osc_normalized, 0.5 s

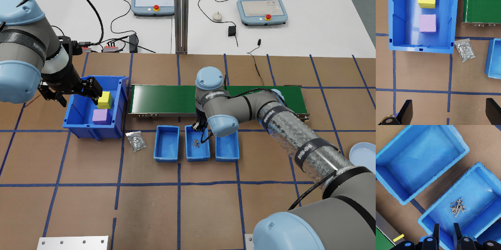R 511 -104 51, 0 0 -100, -74 67 0, 20. L 461 277 306, 1 -1 -100, 6 -100 1, 88. Camera 77 -17 915, 46 -3 -89, -1 -100 2

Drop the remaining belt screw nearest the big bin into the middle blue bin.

[0.529, -0.443, -0.039, 0.013, 0.012, 0.373, 0.55, 0.000, 0.000, 0.000, 0.000, 0.000, 0.000, -1.00]
